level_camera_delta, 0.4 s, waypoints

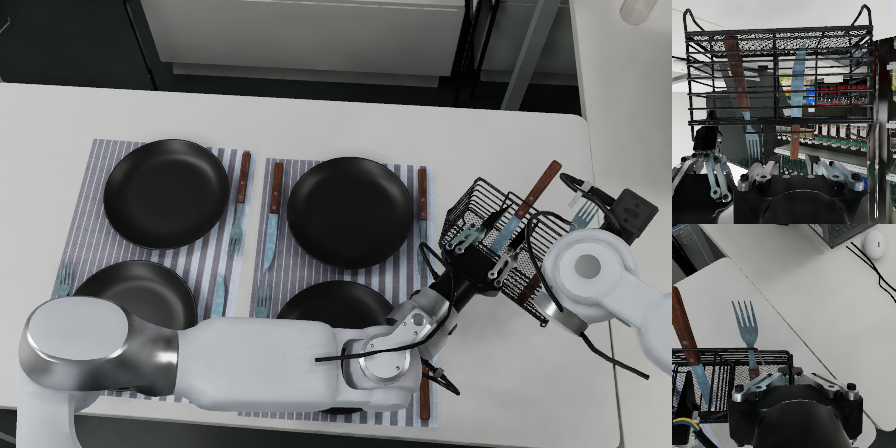R 344 928 373, 29 90 32, 75 0 -66, 3. L 245 870 433, 67 -2 74, -74 -1 67, 32. Camera 1102, 0 90 44, 100 0 0

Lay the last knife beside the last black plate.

R500500500500500500497 L536500547501499499501
